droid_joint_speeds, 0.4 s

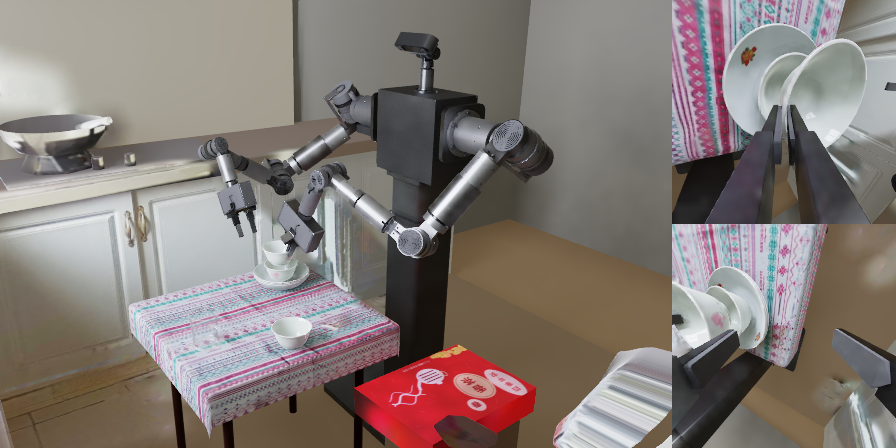R joints 142 -68 -96 -72 52 125 6, 478 -319 132, -8 42 -90, 15 -89 -43, 79. L joints -123 -110 152 -85 -27 88 -83, 437 -104 124, 8 -47 -88, 16 -87 47, 4. Camera 1328 1484 878, -52 -78 -34, -83 56 0

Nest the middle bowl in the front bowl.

[0.00, 0.00, 0.00, 0.00, 0.00, 0.00, 0.00, 0.00, 0.01, 0.07, 0.08, 0.07, -0.02, -0.15, -0.01, 1.00]
